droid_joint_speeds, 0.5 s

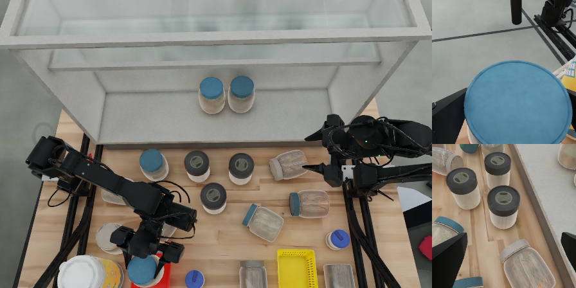R joints -6 36 50 -53 3 3, 33 -250 258, 14 77 -62, 98 -18 0, 79. L joints -20 103 72 -51 60 81, -262 195 171, -83 24 -49, 28 96 1, 75. Camera -300 -21 1051, 41 3 -91, 1 -100 -2

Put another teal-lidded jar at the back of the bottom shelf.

[0.00, 0.00, 0.00, 0.00, 0.00, 0.00, 0.00, 0.06, -0.09, -0.04, 0.02, -0.01, -0.09, 0.58]
